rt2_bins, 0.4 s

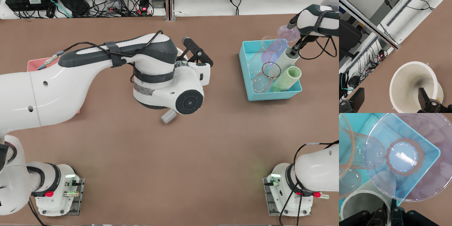R 581 -604 180, -1 1 -100, 66 -75 -2, 5. L 419 -18 385, 80 9 -59, -37 -71 -60, 86. Camera -62 -14 1057, 35 2 -94, 0 -100 -2

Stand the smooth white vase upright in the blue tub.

0 128 129 133 127 128 128 178 128 128 128 128 128 128 0
